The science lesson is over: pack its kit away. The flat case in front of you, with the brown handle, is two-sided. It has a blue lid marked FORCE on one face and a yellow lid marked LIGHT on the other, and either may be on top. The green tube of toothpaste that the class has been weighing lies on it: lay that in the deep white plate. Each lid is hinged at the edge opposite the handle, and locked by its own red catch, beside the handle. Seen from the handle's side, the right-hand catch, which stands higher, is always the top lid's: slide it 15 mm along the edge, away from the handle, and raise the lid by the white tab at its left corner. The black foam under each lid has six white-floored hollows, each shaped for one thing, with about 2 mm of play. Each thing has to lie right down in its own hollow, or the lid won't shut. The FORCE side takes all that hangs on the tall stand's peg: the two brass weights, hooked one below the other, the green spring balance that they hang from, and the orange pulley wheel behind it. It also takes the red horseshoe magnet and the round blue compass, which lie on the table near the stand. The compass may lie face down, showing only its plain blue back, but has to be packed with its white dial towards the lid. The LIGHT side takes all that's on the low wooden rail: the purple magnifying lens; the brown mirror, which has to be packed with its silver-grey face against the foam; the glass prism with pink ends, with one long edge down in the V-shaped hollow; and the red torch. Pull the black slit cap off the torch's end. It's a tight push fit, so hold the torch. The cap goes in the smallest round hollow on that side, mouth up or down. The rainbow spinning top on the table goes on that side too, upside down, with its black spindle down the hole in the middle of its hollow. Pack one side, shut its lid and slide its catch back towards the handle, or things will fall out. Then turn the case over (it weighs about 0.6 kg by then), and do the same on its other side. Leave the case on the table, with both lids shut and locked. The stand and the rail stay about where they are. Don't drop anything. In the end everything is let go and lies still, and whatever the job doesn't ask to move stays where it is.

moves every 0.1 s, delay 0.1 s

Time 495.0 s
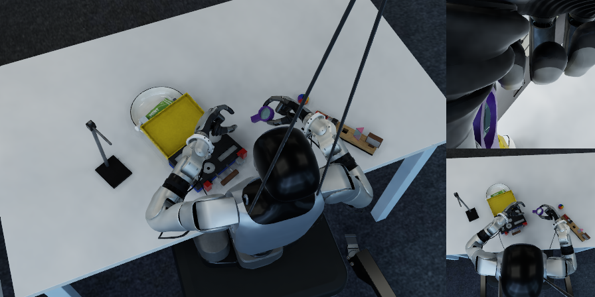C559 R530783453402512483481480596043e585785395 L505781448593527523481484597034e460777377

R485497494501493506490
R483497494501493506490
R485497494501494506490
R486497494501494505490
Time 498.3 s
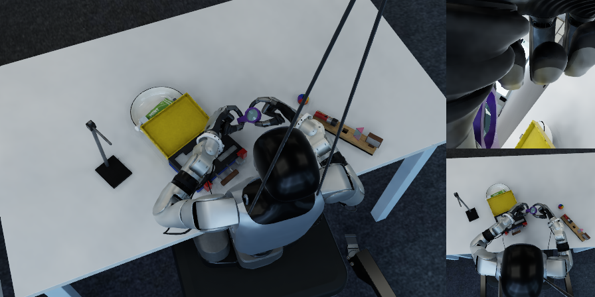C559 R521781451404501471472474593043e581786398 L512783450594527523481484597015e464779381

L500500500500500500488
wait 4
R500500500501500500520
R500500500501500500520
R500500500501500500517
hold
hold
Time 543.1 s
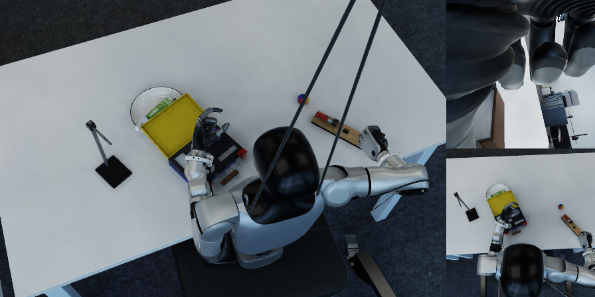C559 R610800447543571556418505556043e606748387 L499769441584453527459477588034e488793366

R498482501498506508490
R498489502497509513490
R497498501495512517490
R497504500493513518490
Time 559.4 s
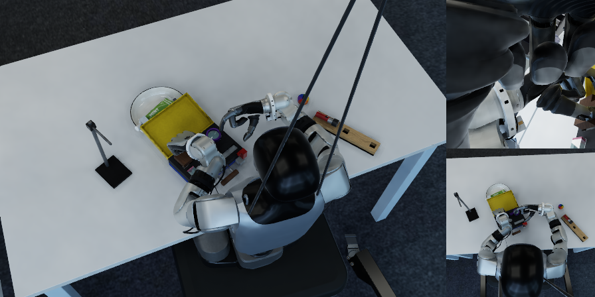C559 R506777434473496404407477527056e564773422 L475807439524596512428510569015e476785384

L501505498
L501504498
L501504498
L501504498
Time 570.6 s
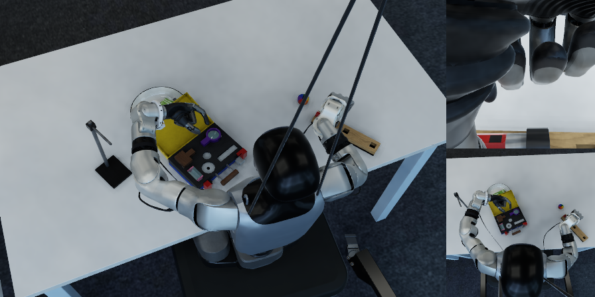C559 R577804469456587523552504585036e583779408 L484774438581524446546533583038e455755391

R502513503
R498511503
R497510503
R497508503
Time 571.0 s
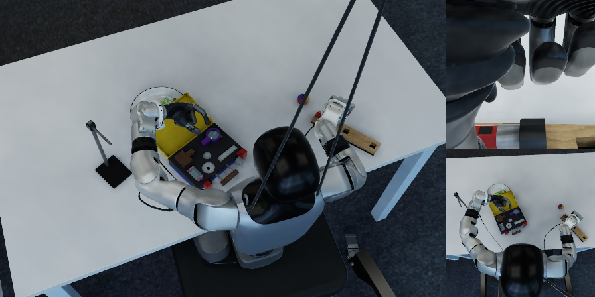C559 R578807470456587523553504585036e582781407 L484774438581524446546533583038e455755391

R496509503
R497506502
R497506502
R497506502
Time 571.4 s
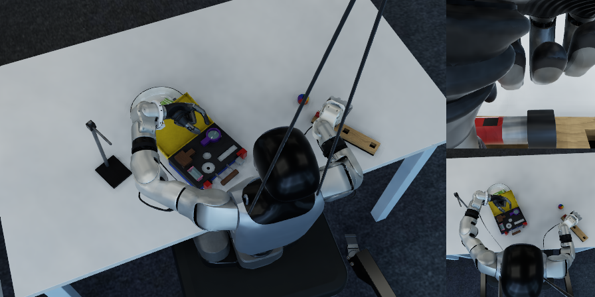C559 R577810471456587524553504585036e580782407 L484774438581524446546533583038e455755391

R495508502
R496506501
R497504501
R499501501
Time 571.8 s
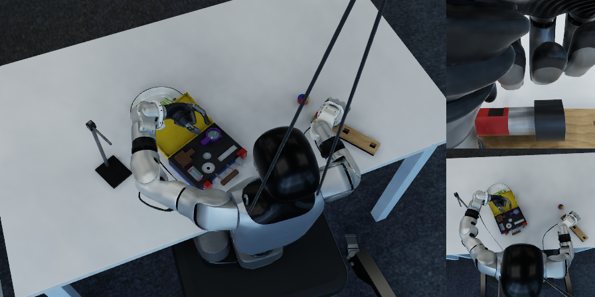C559 R576811471456587524553504585036e579782408 L484774438581524446546533583038e455755391

R499501501500500500465
R499501500500500500465
R499501500500500500488
R499500500500500500488
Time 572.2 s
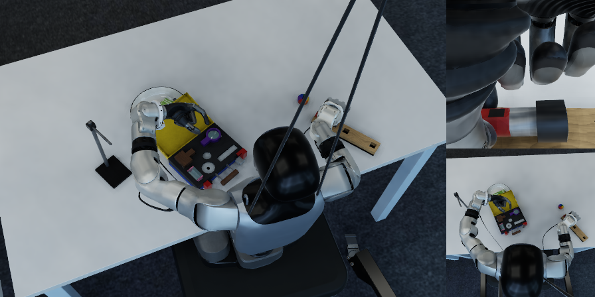C559 R576812471456587524553504585015e579782408 L484774438581524446546533583038e455755391

R499500500500500501488
hold
hold
hold
hold
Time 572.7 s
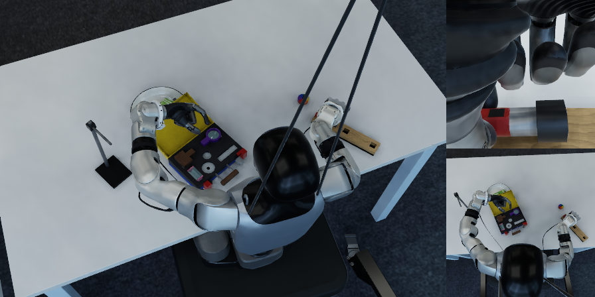C559 R576812471456587524553504585015e579782408 L484774438581524446546533583038e455755391

R500495500 L505502496
R499489500 L511504493
R499482500501499499490 L516504490
R499476500502498498490 L518505489
R492479495507494496490 L512503493
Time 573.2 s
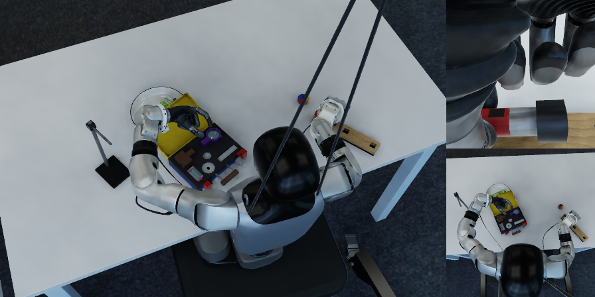C559 R575808471455586522552505585015e580782408 L487775435581524447545532583038e454755388

R485483491511491495490 L507502497
R478488487514487494490 L503501500
R474488487516485494490 L501501500
R473488486517483493490
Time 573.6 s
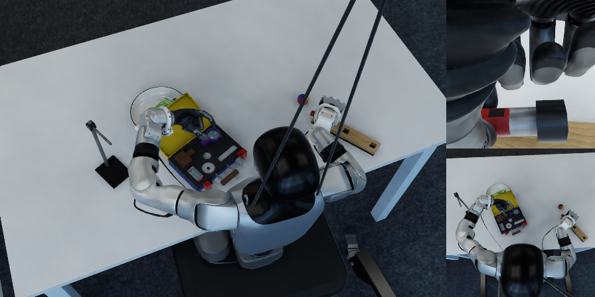C559 R570804467456586526542494591015e582783404 L489776434581524446545532583038e453755386

R473488486517483493490
R473489486517482492490
R473490485516482492490
R473490485516482492490
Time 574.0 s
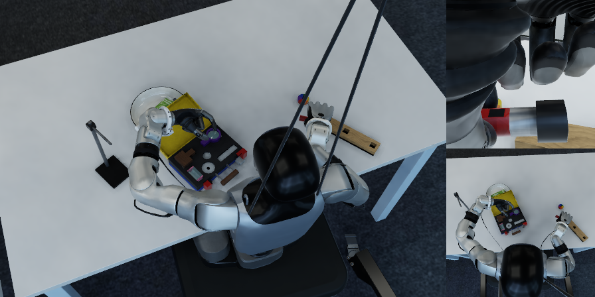C559 R561802462456584533522475594015e583785396 L489776434581524446546533583038e453755386

R473490485515482492490
R474491486515482492490
R475492485514481492490
R476493485513481492490
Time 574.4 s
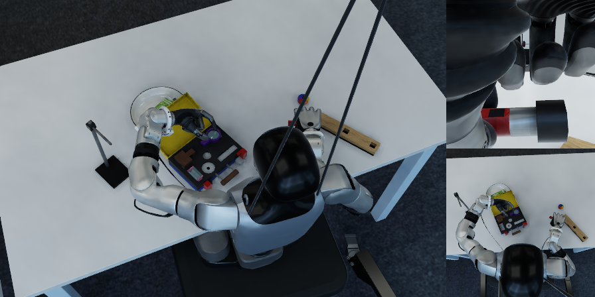C559 R552799457456582537499458591015e585786391 L489776434581524446546533583038e453755387

R476493485513480492490
R476493486512480492490
R477494485512480492490
R478494485511480492490
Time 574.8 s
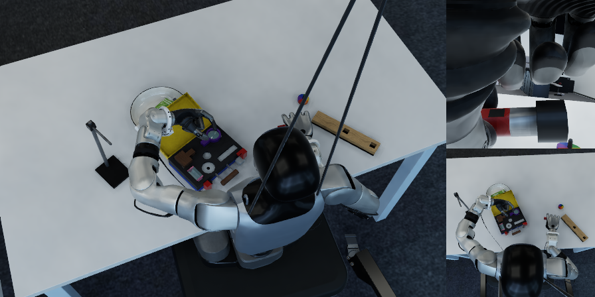C559 R544797453455581538474447581015e588784388 L489776434581524446546533583038e453755387

R479495485511480492490
R479495485510480493490
R479495485510479493490
R479495485510479493490
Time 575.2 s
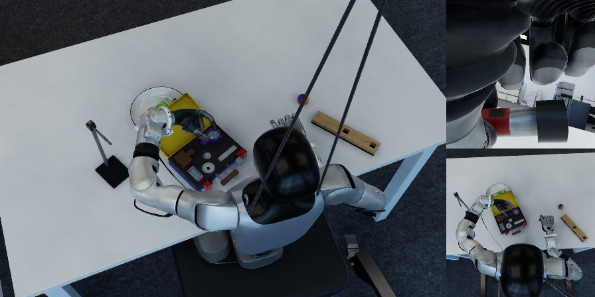C559 R537795448453580537451441565015e591781389 L489776434581524446546533583038e453755387

R479495486510479494490
R480496486509479494490
R482497486509479494490
R483498487508479494490
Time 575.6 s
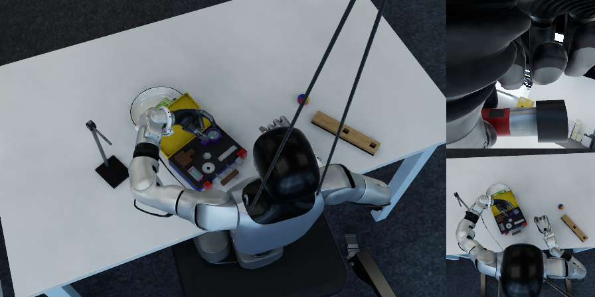C559 R530793444450579535433439542015e594778392 L489776434581524446546533583038e453755387

R483499487507480494490
R483499487507480494490
R483499487507479494490
R484499487508479494490
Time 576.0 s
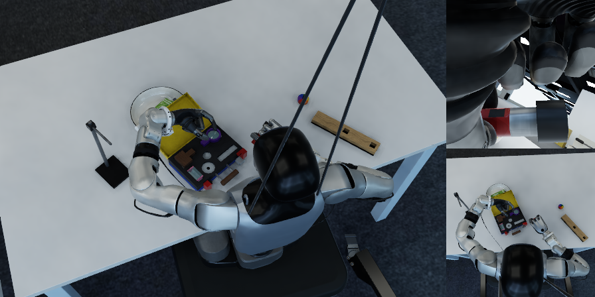C559 R523791441447579530421441517015e595775396 L489776434581524446546533583038e453755387

R484500488507479494490
R485501488507480495490
R486500489507479495490
R487500489507479495490
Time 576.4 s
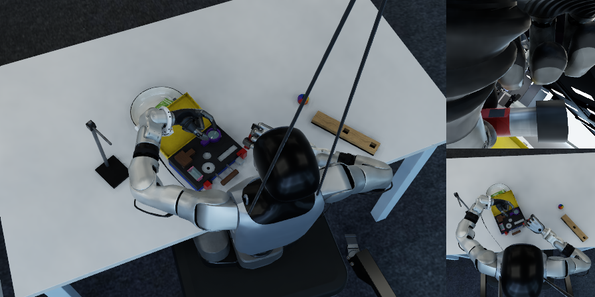C559 R517790437445580525417446490015e594772402 L489776434581524446546533583038e453755387

R487500490507479494490
R486501489507480495490
R486501490507480495490
R486500490507480496490
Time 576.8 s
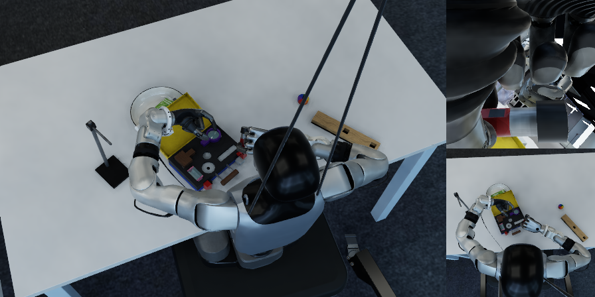C559 R511789433444581519420453463015e592769409 L489776434581524446546533583038e453755387

R487499491507480495490
R487499491507480496490
R487500491507480496490
R492501495504487497490
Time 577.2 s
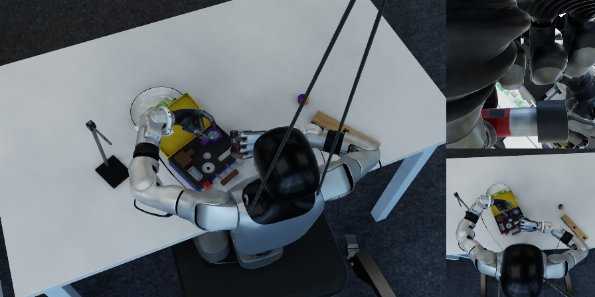C559 R506788429444582513431462439015e587767415 L489776434581524446546533583038e453755387

R493500496504489498490
R493499497504489498490
R491497497504488499490
R495498499502493499490
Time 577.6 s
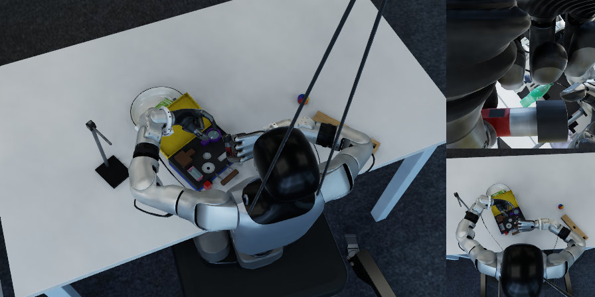C559 R503787427445583509441468426015e583766419 L489776434581524446546533583038e453755387

R495498500502494499490
R494497499503493500490
R493496499504492500490
R493497499503492500490
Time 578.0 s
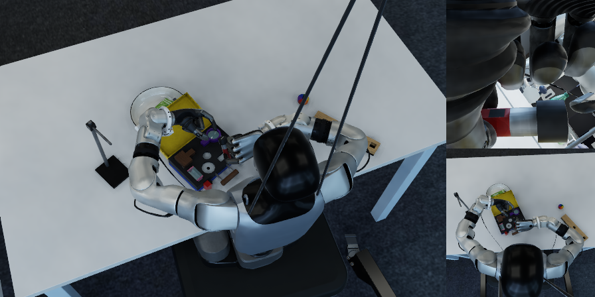C559 R501787426446584506449473419015e579765422 L489776434581524446546533583038e453755387

R494497500502494500490
R496497501501497500490
R499498503
R499497503
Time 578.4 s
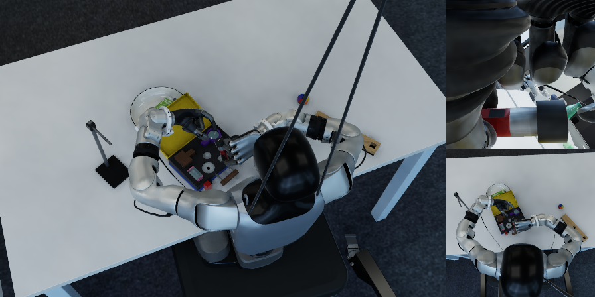C559 R499787425446584504454475415015e577764424 L489776434581524446546533583038e453755387

R499496503
R499496503
R499496502
R499497502
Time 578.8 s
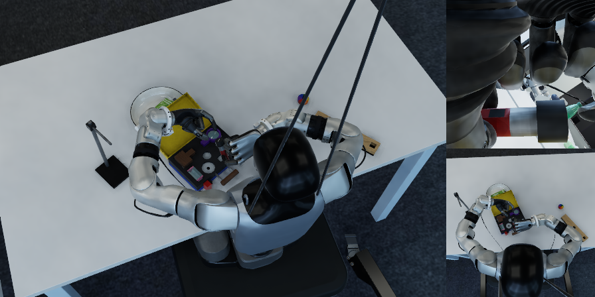C559 R500787425447584505454476415015e577764424 L489776434581524446546533583038e453755387

R499497501
hold
hold
hold
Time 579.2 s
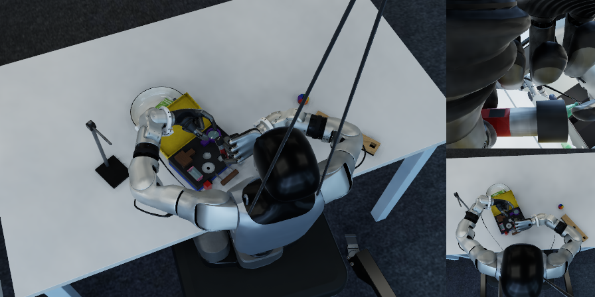C559 R499787426446584505454475415015e577764424 L489776434581524446546533583038e453755386

hold
L506501497500501501500
L510501494
L510502494
L508502494
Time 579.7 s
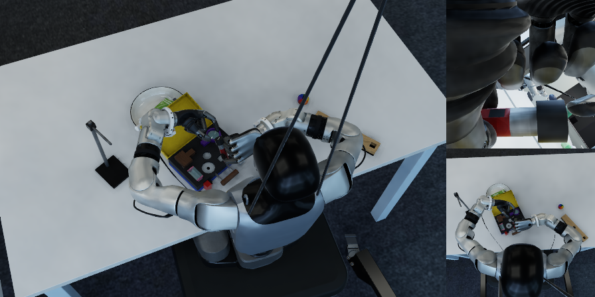C559 R499787426446584505454475415015e577764424 L491776433580525445546533582038e453755386

L507502495
L507502495
L507501496
L507501496
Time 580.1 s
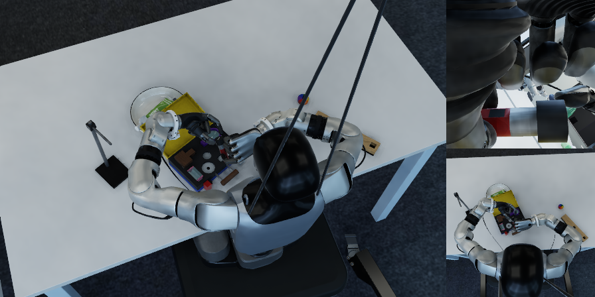C559 R499787426446584505454475415015e577764424 L493777431580525445546533582038e452756384

L507501495
L504501497
L502500498
L500500500500500500460
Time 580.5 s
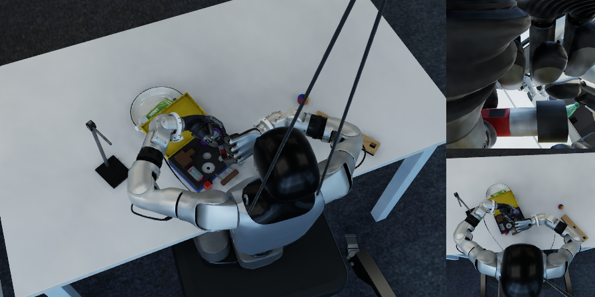C559 R499787426446584505454475415015e577764424 L495777430580525445546533582038e451756384

L500500500500500500460
L500500500500500500481
L500500500500500500481
L500500499500500500481
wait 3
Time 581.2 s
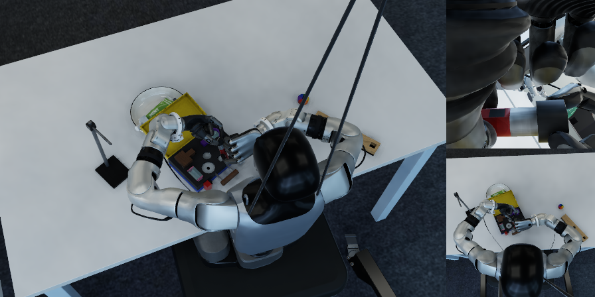C559 R499787425446584504454475415015e577764424 L495777430580525445546533583022e451756384

hold
L499497502
L498493503
L496491505
L496489506
R501503499 L496488507
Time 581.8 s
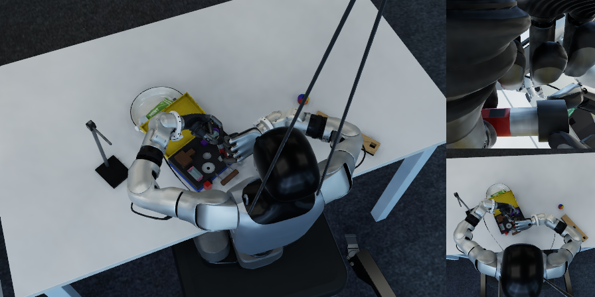C559 R499786426445583505454475415015e577764424 L495776430579525445547534582022e452755384

R502504499 L496486508
R502504499 L495486508
L496487507
L498491505
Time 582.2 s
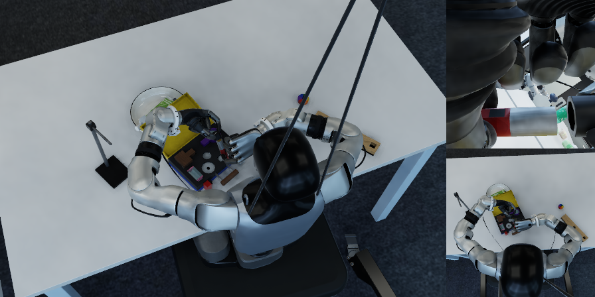C559 R500787425447584505454475415015e577764424 L493773432579525445546534582022e452753385

L499494504
L500496503
L501496503
L501496503
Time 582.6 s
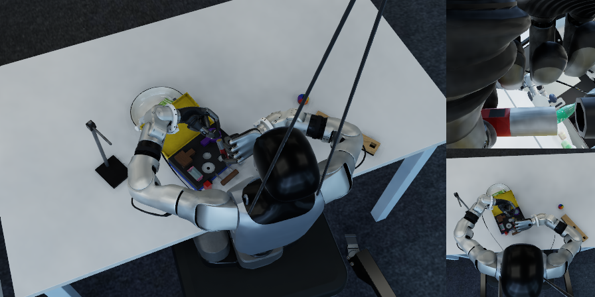C559 R499787426446584505454475415015e577764424 L493772432580525445546534582022e452753386

L501496503
L500497502
L500498501
hold
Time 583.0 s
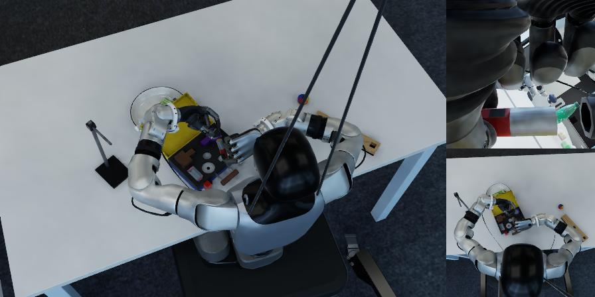C559 R499787426446584505454475415015e577764424 L493771433580525445546533582022e452753386

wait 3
R500501501495506498490 L489504493505502503490
R500503503491512497490 L478507486511504507490
R500503504487517496490 L470510480515506510490
R500502505486518495490 L470511478516507510490
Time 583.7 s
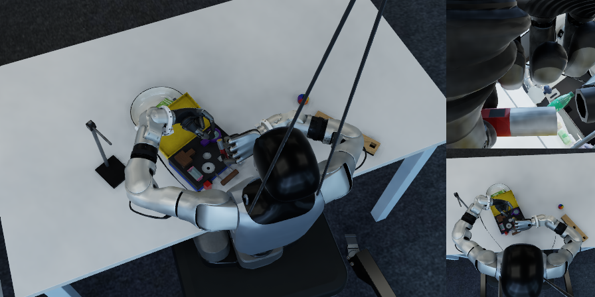C559 R499788426449586504446471421015e578765423 L488772431578532446546529584022e451753383

R501502505486518495490 L471511478517508510490
R501502504486518495490 L470511478517507511490
R501502504486518495490 L470510479517507511490
R500501505486518496490 L469510479517506511490
